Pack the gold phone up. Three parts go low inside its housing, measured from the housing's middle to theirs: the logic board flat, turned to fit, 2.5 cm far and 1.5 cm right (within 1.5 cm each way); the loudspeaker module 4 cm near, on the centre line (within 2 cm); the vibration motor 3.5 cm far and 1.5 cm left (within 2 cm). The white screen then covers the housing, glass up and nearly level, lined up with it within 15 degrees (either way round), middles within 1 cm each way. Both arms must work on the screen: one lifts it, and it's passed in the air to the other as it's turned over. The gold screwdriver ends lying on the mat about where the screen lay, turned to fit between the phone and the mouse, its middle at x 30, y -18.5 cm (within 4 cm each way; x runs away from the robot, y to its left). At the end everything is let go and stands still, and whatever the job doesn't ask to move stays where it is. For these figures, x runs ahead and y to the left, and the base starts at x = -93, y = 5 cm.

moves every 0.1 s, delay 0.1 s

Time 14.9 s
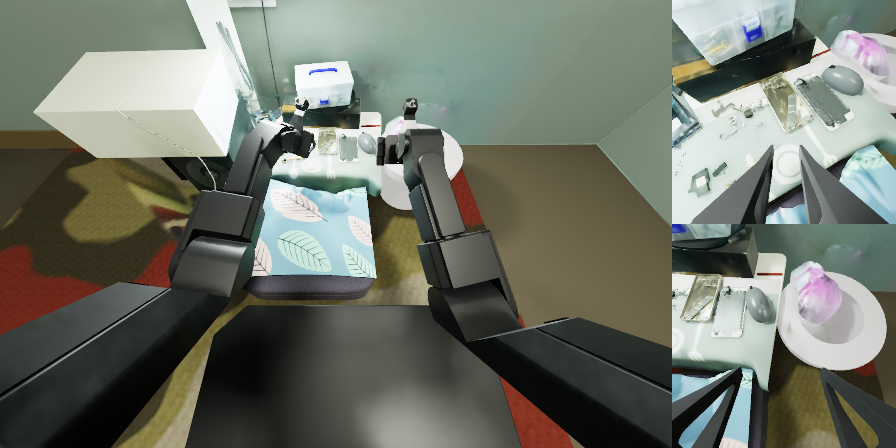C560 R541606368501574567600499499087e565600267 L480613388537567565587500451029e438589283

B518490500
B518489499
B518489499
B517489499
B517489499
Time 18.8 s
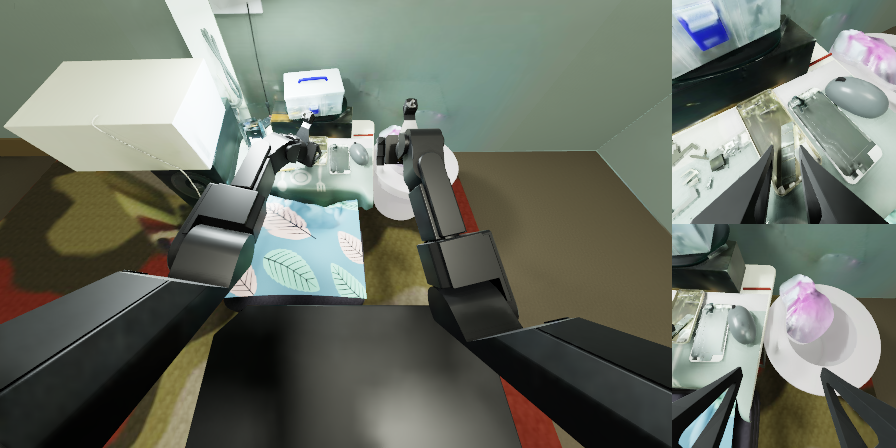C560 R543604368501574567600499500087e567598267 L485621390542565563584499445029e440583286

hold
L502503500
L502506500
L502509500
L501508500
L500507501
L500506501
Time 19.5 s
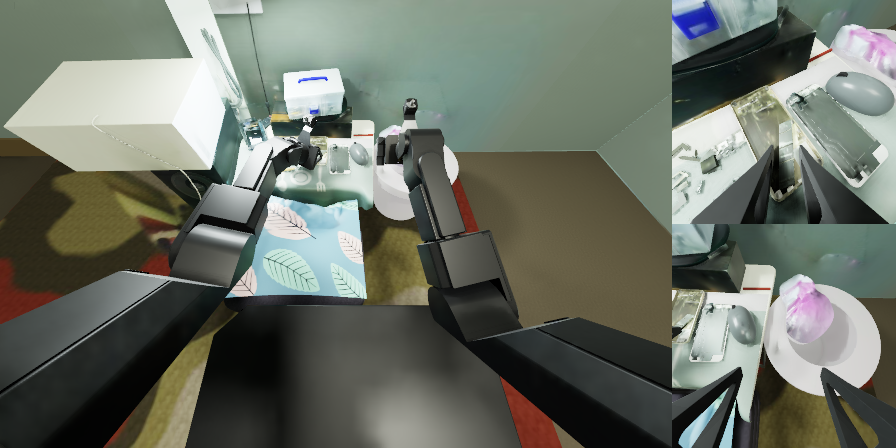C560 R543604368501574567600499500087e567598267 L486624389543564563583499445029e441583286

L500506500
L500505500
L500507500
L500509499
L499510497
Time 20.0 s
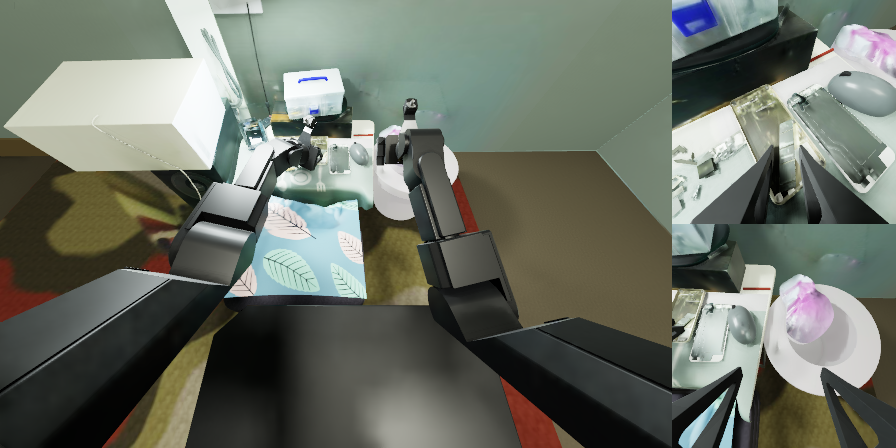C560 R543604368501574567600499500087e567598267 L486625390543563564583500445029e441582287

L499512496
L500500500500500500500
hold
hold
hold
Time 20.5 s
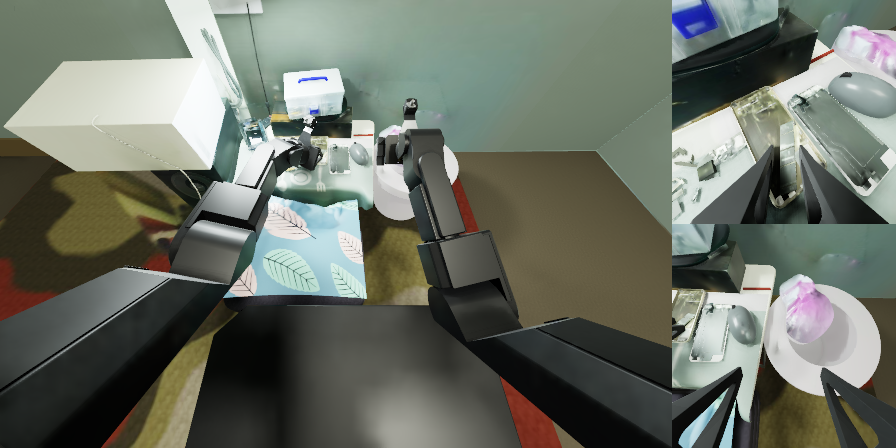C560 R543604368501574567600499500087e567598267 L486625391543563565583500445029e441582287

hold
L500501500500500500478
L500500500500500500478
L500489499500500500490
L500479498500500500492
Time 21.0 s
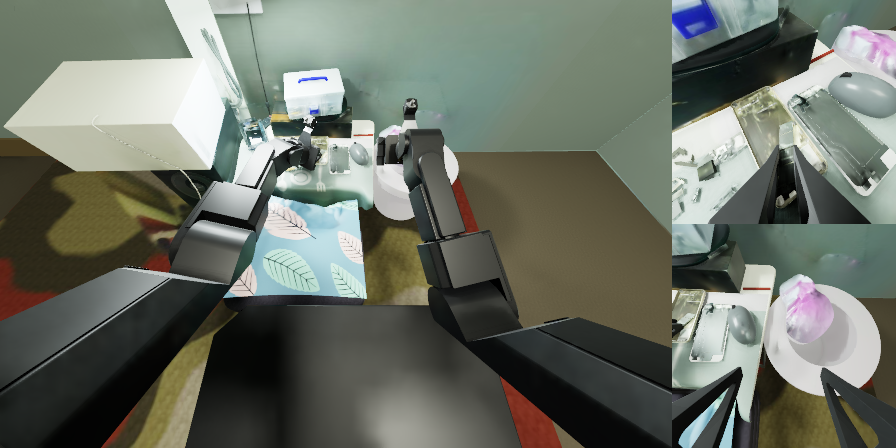C560 R543604368501574567600499500087e567598267 L486625391543564564583500444016e441582287

L501474500502499498492
L499476502502499498492
L499488504500492498490
L499493508500484498490
L507497509500484498490
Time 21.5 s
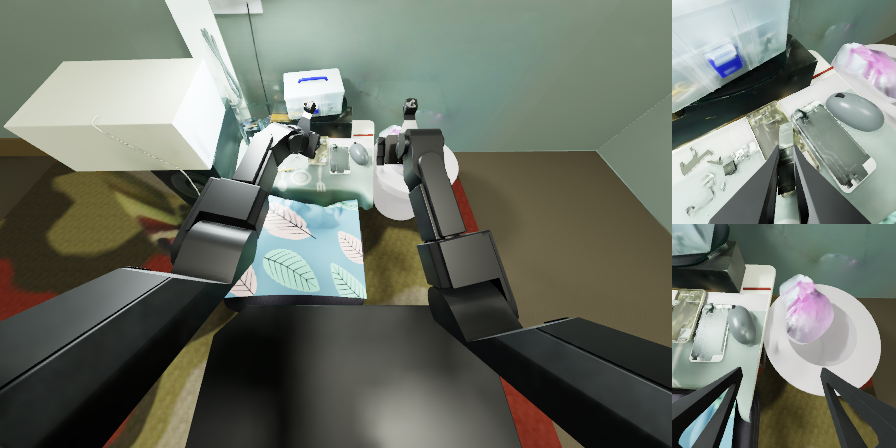C560 R543604368500574567600499500087e567598267 L485614393537564567587501451016e443582287

L511503508500485498490
L506507510499484498490
L503507511498483498490
L503504514498483499490
L505498517500484499490
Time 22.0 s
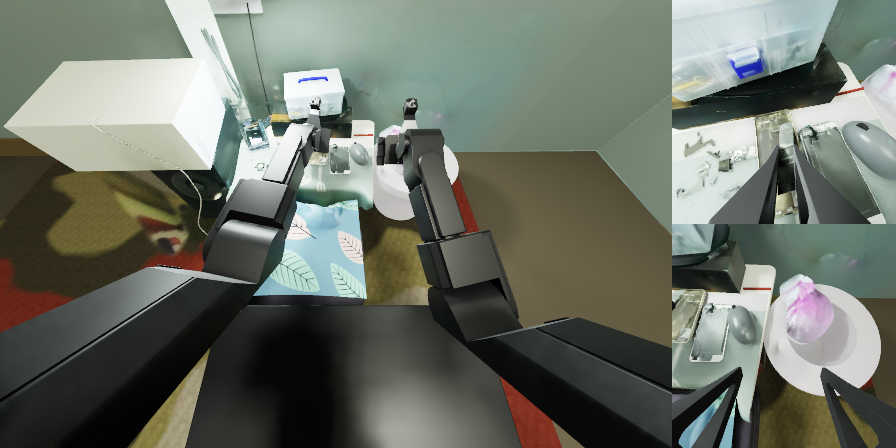C560 R543604368501574567600499500087e567598267 L488616398515564575598501480016e455583289

L505503513500488499490
L503512506498493499490e507485513
L497516501497496500490e499490508
L495512500498500503490
L493508502
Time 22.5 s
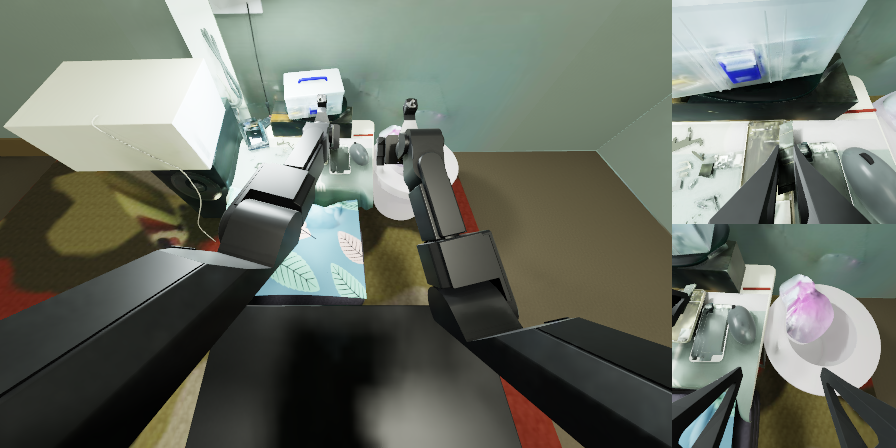C560 R543604368501574567600499500087e567598267 L492618403505564576600498494016e462577294

L494506503
L494507502
L494508501
L494507501
L494503501
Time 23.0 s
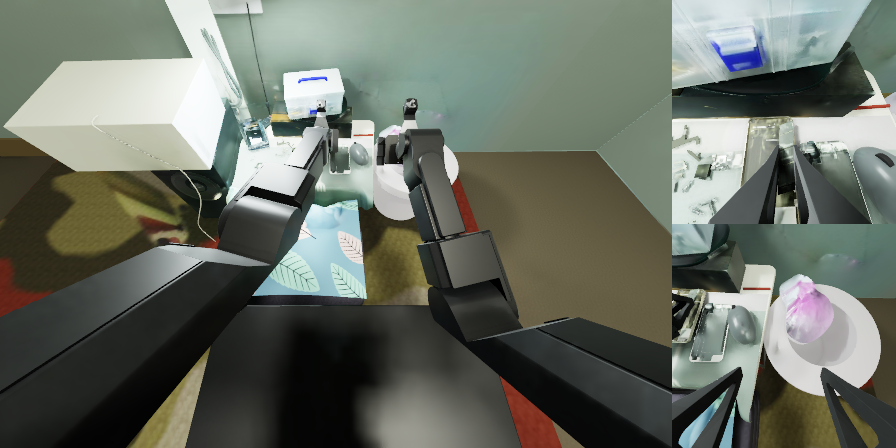C560 R543604368501574567600499500087e567598267 L491621403504564576600500495016e462576295

L494500502
L494498503
L494498503
L494498502
L494499502
L494499502
L495499502
L494499502
L494499502
L494499502
L495499502
L494499502
L496499502
L497499501
L497499501
L497499501
L496499501
L497499501
L497499501
L497499501
L497499501
L497499501
L498499501
L498499501
L497501502
L495503503501499500490
L494505502
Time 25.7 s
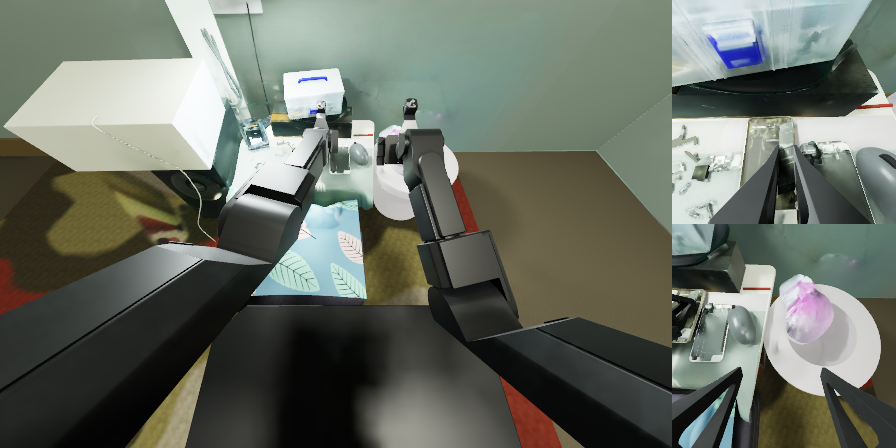C560 R543604368501574567600499500087e567598267 L490622403504564577600500495016e462575296

L495507500
L495509500
L496506500
L496503500
L498500500
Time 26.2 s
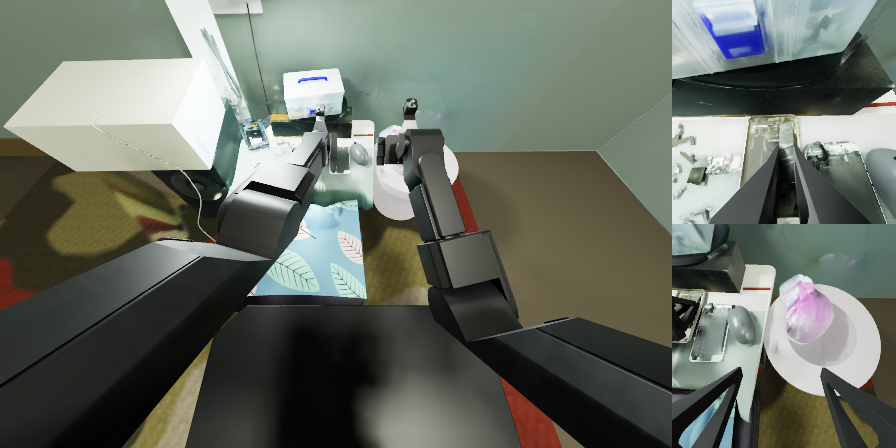C560 R543604368501574567600499500087e567598267 L489624404504564577600500495016e462574297

L498500500
L498500501
L498500500
L498500500
L498500500
L497501500
L498501500
L498501500
L498500500
L498500500
L498500501
L498501500
L498500500
L498500500
L498500501
L498500500
L498500500
L498500501
L498501500
L498500500
L498500500
L498500501
L498500500500499499514
L498500500499499499509
L498500500500499499506
L498500500
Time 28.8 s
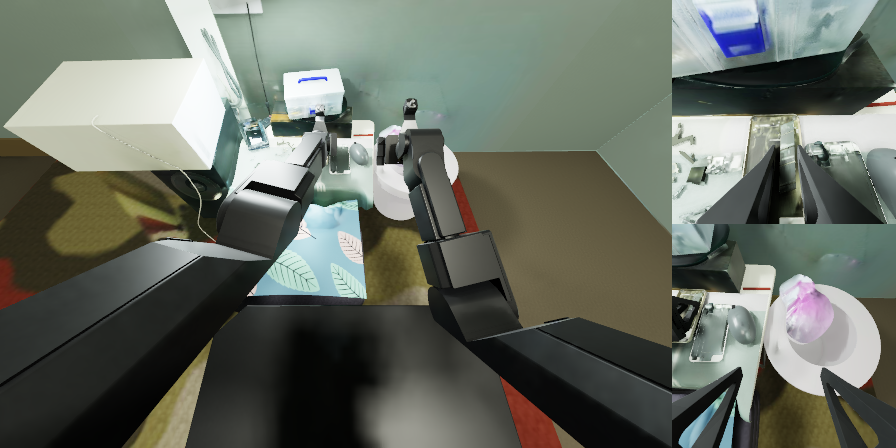C560 R543604368501574567600499500087e567598267 L489625404504564577600500495025e462574297

hold
hold
L498490499
L498479498
L496472498
L491480494
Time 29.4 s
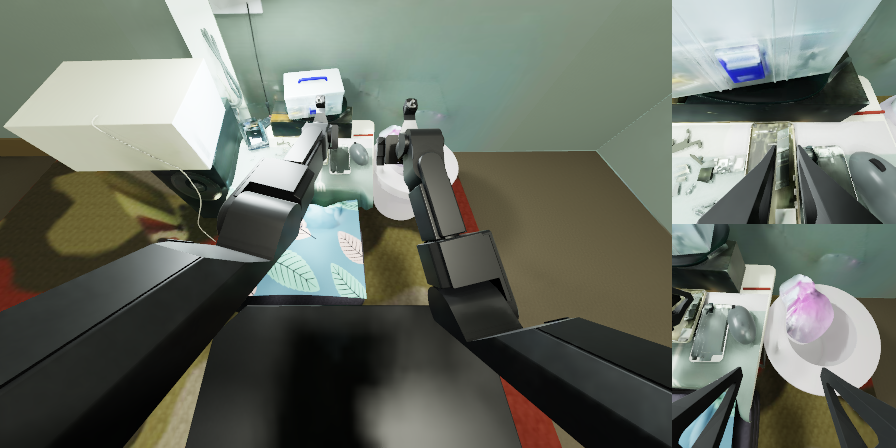C560 R543604368501574567600499500087e567598267 L491617404505564576600498495024e461575296

L476493487497503503534
L466500482493506504534
L464503486496504503520
L467504486496504502500e466508490
L471506481493506502500e466506489
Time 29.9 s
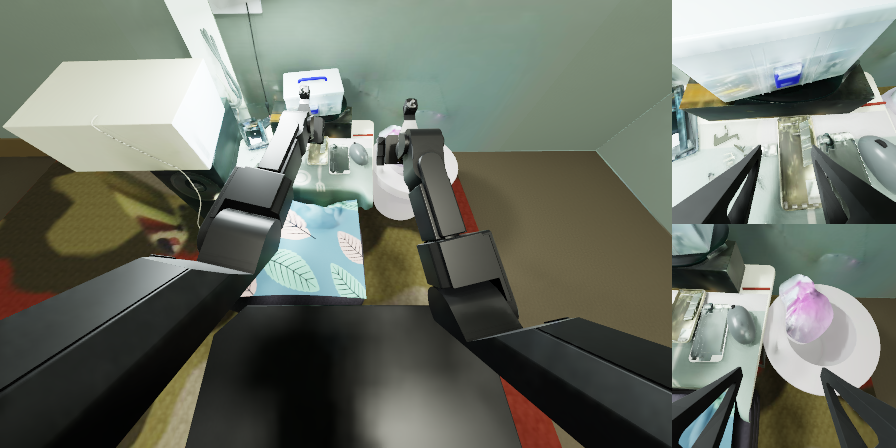C560 R543604368500574567600499500087e567598267 L480612400509570571599498489057e451580291

L465506482494506505500
L462508481494505503500
L465508479493506503500
L465508480493505503500
L463507482493505503500
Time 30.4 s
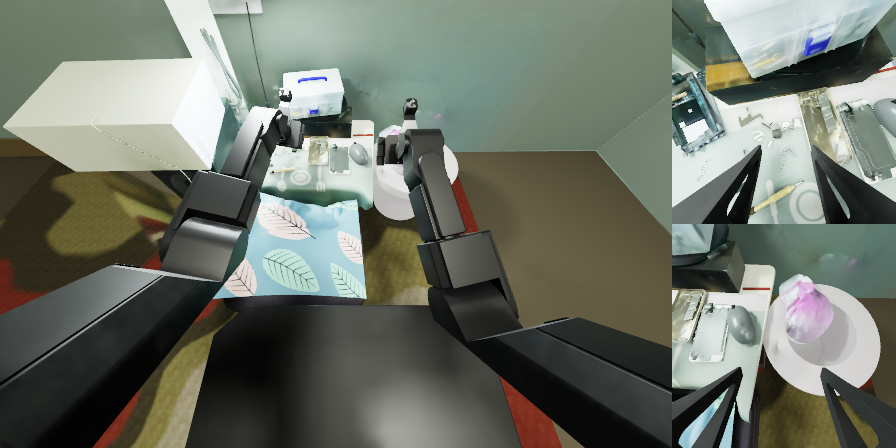C560 R543604368501574567600499500087e567598267 L466611392514578561597501477057e437580287

L462507481493505502500
L461507481493504502500
L461509480492504503500
L466510482493505503500
L470509484494504502500
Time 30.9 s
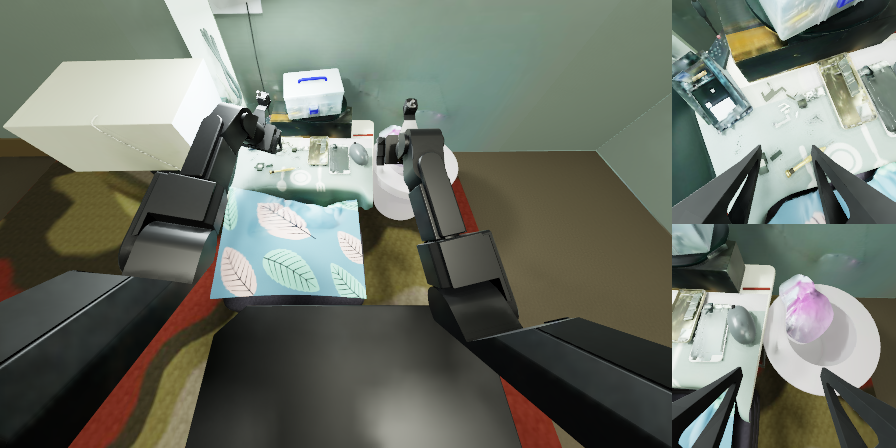C560 R543604368501574567600499500087e567598267 L451611384518585549594500465057e425578284

L477510488495501501500
L484515492497499501500
L490520492
L490522492497500501500
L490523491497500501500
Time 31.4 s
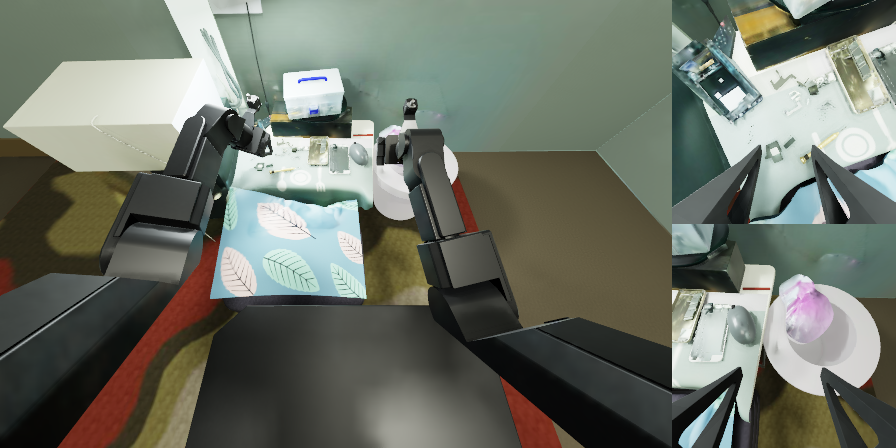C560 R543604368501574567600499500087e567598267 L445613382519586546592500462057e420577283

L491523491496499501500
L493522491496499501500
L494522492497499501500
L495522492497500502500
L496521491497500502500
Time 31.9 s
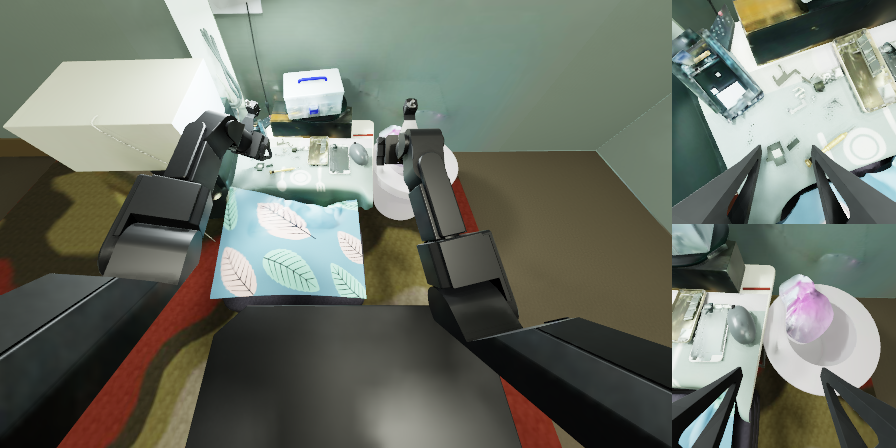C560 R543604368501574567600499500087e567598267 L443616382520586546593499463057e420577283

L497519491497500501500
L497516491497500501500
L497515491497500502500
L498515491497500502500
L498514491497500502500
L498514491497501501500
L499514492
L498514492497500502500
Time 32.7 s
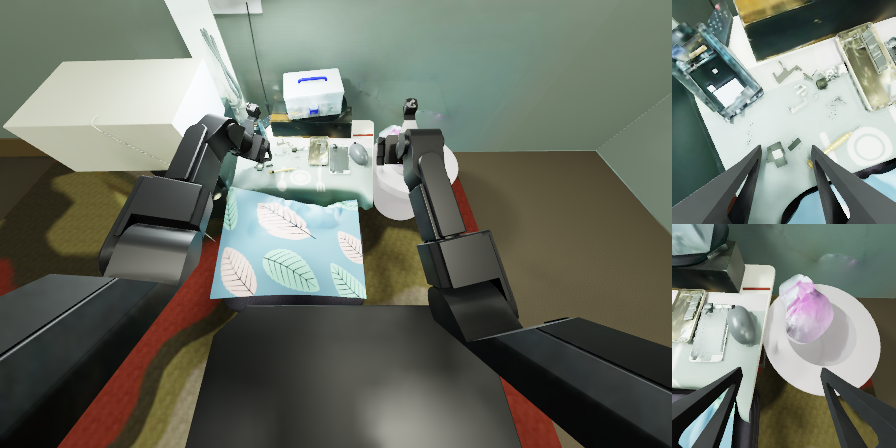C560 R543604368501574567600499500087e567598267 L443618382520587546593499463057e420577283

L497513492497500502500
L498512492
L498512492
L498512493
L498512493
L498512493
L498512493
L498512493
L498511493
L498509494
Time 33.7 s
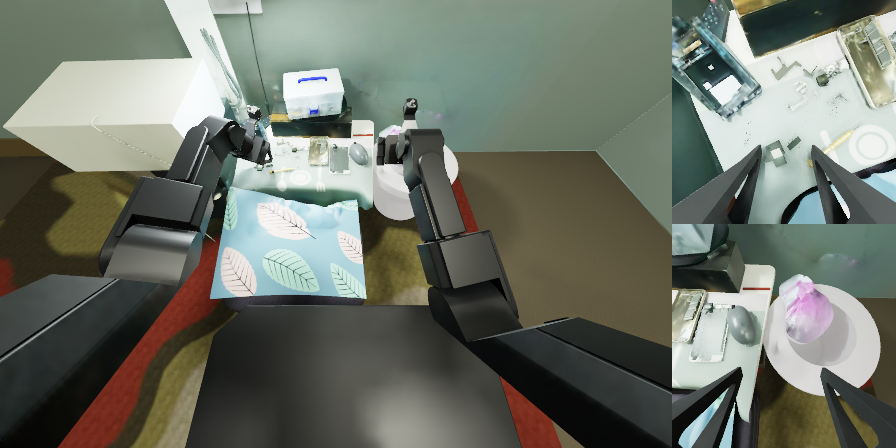C560 R543604368501574567600499500087e567598267 L443620381519587545593499462057e420577282

L498504497
L498501499
L498501500
hold
hold
hold
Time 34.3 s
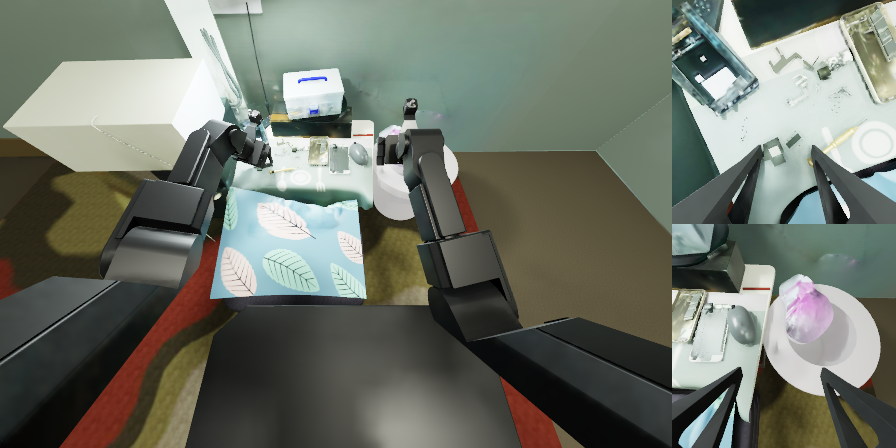C560 R543604368501574567600499500087e567598267 L443622380519588544593499462057e420578282

hold
L496501500500500500493
L494503500500500500493
L492504500
L494502500
L495502501
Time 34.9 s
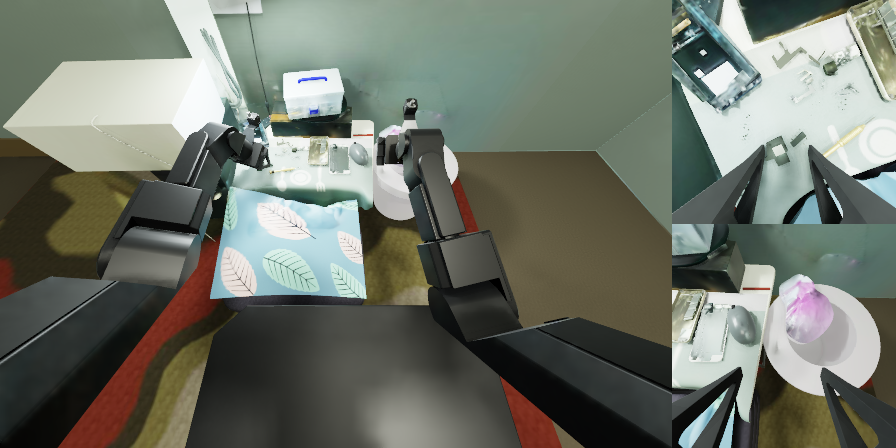C560 R543604368501574567600499500087e567598267 L441623380518588543593499463050e419578282

L496503501
L495503501
L496502502
L497501502
L497501502
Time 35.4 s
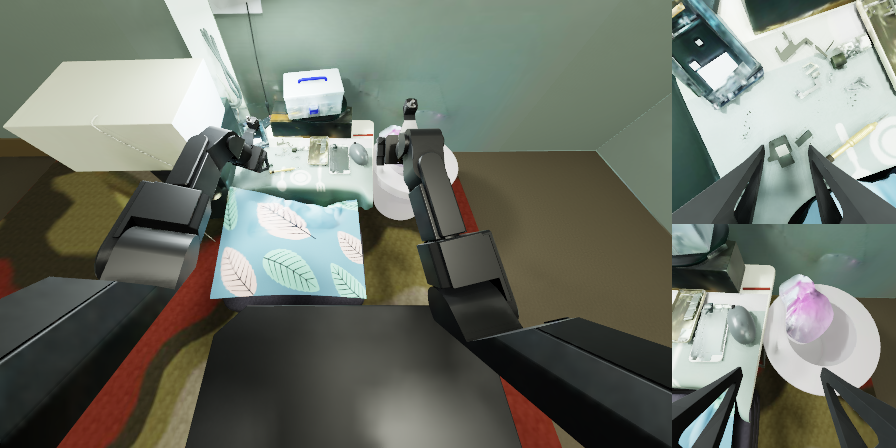C560 R543604368501574567600499500087e567598267 L440626379518588543593499462050e419577282

L498502502
L500500500
L500500500
L501498501
L501498501
L501498501501501500464
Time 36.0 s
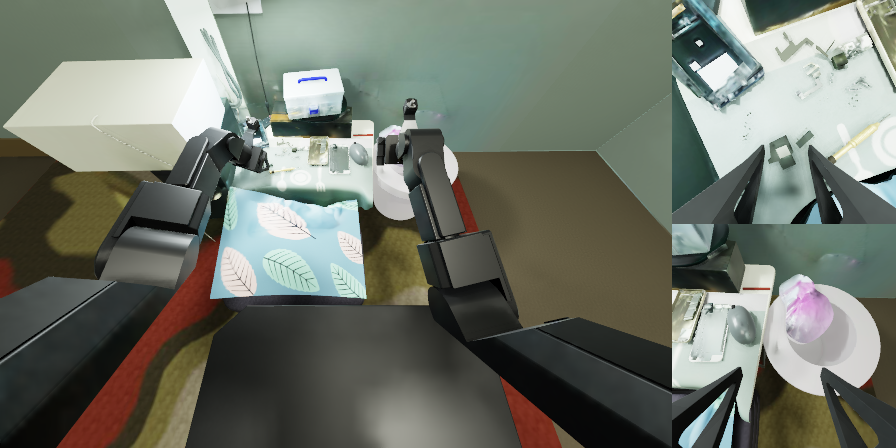C560 R543604368501574567600499500087e567598267 L440626380519588544593499462050e419577282

L501499501501501500464
L501488500500500500479
L501478498500500500487
L504470501502500499487
L507468503503499499487
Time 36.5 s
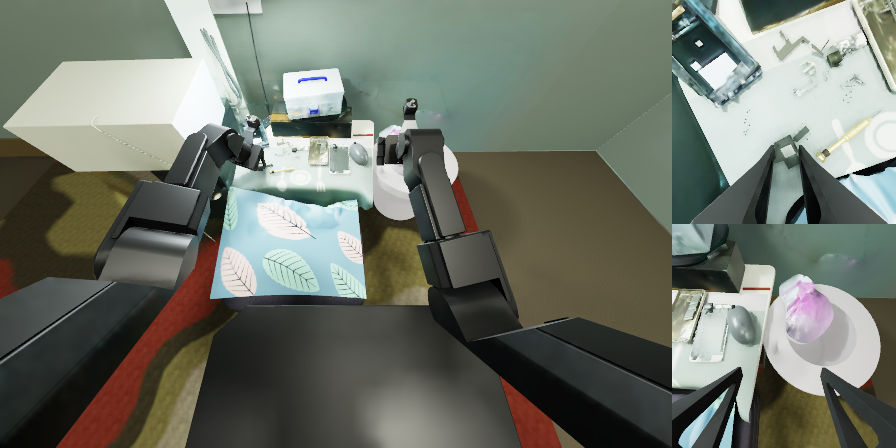C560 R543604368501574567600499500087e567598267 L440623378517589542592500461028e419578281

L520477507503496498490
L534485510503494497490
L540492508502496497490
L549492509502497497490
L543493509502495499490
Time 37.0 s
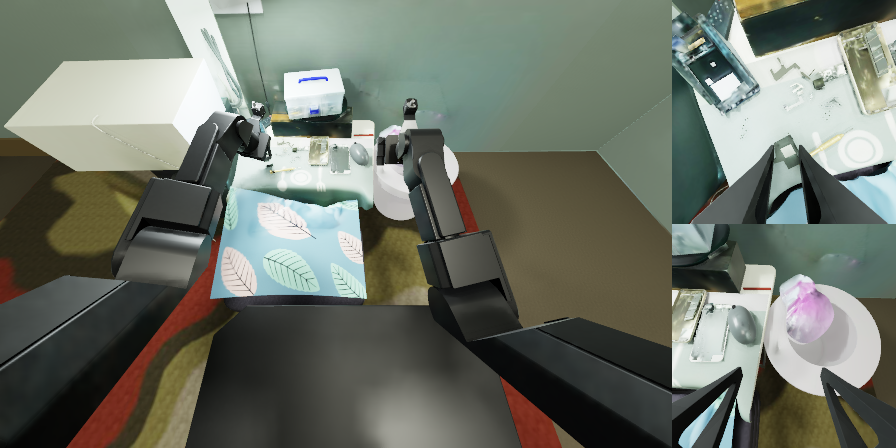C560 R543604368501574567600499500087e567598267 L447617381512589544596501471028e424579283

L544492509502496498490
L547490510502497498490
L547489512502496498490
L545487513502496498490
L545486514502496498490
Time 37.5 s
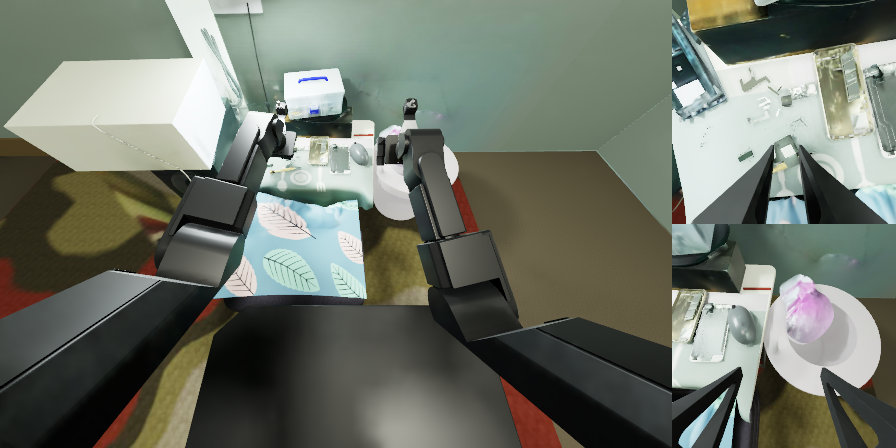C560 R543604368501574567600499500087e567598267 L464618383507589545598501482028e437582286

L542488514502496498490
L540489512501497498490
L529490509
L523493508501499499490
L518497508502497500490
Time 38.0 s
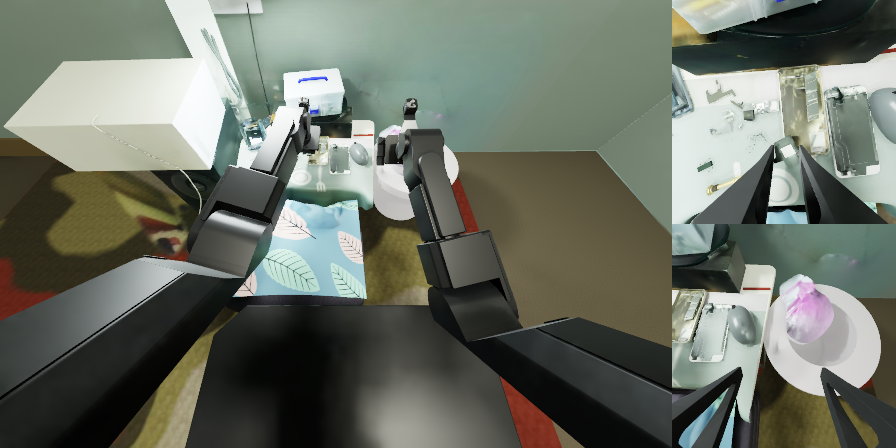C560 R543604368501574567600499500087e567598267 L478617387505589546599500490028e449580291

L521498507
L520495506
L512494506
L508494507
L508496506e500492507
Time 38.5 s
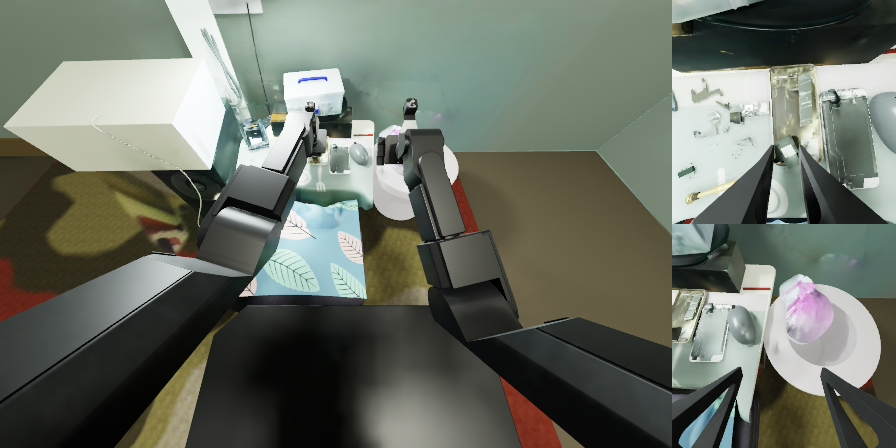C560 R543604368501574567600499500087e567598267 L482621388503589546600501492028e453579292

L509497505e500492507
L504496506
L502495506
L503493506
L504490506
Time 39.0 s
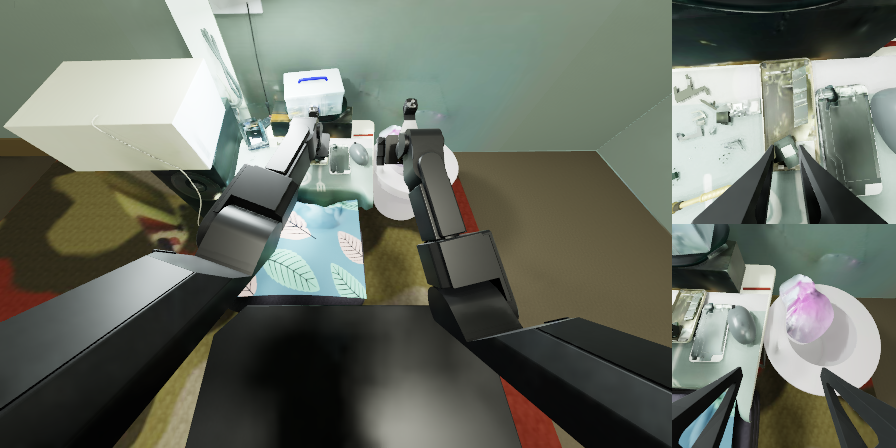C560 R543604368501574567600499500087e567598267 L484624387504589546600500491028e453578293

L504489506
L504489507
L505489507
L504489506
L505488507
L505488507
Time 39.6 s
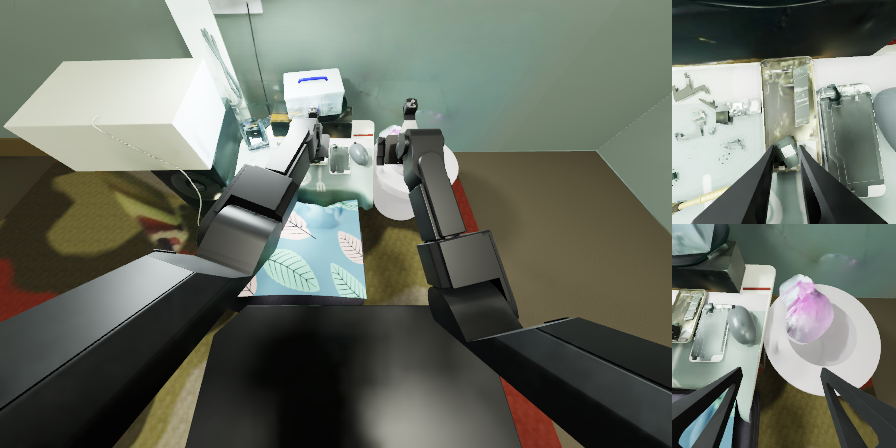C560 R543604368501574567600499500087e567598267 L484624387504589546600501491028e453578293

L505488507
L505488506
L505488506
L503490505
L503492504
L504492504
L503493504
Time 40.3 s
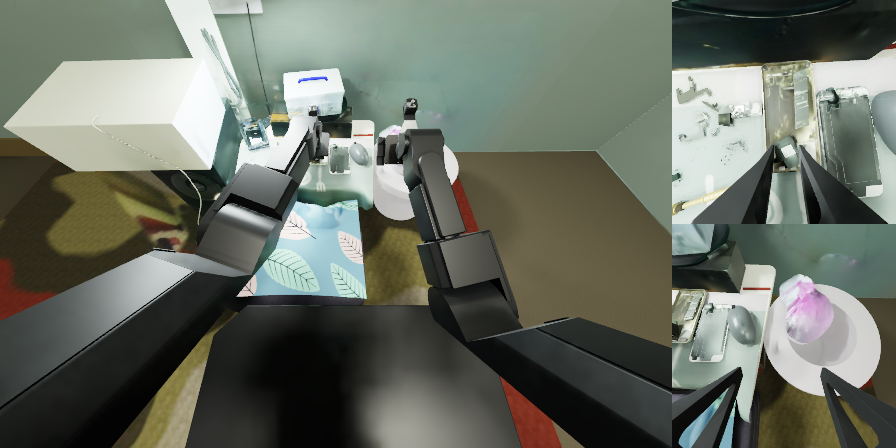C560 R543604368501574567600499500087e567598267 L484623388504588547600501491028e453578293

L502495503
L502497501
L502497501
L502498501
L502498501
L501498501
L501497501
L502497501
L502498501
L502498501
L503500501
L504501501
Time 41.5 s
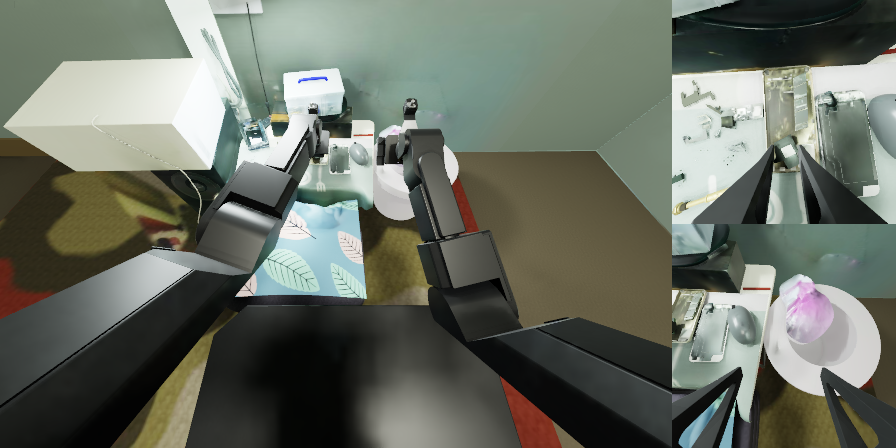C560 R543604368501574567600499500087e567598267 L484622389504588547600501491028e453577294

L503504500
L504505499
L505505499
L507506498
L507504498
